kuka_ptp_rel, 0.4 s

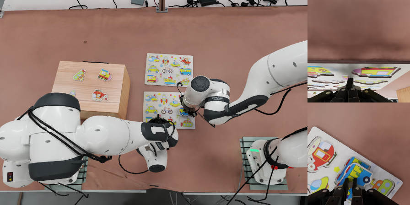R joints 12 20 43 -143 -31 154 140, 232 -124 36, -2 1 -100, -86 -51 1, 12. L joints -86 31 1 -128 79 128 25, 202 32 20, 78 -2 -62, 2 100 -1, 0. Camera -52 39 1041, 31 2 -95, 0 -100 -2

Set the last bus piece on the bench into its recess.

R: PTP_REL {A1 0.65, A2 0.59, A3 -1.46, A4 0.37, A5 -1.82, A6 -0.06, A7 0.85}
R: GRIP(0.0)
L: PTP_REL {A1 0.01, A2 -0.09, A3 -0.03, A4 -0.01, A5 -0.16, A6 -0.07, A7 0.10}
L: GRIP(0.0)
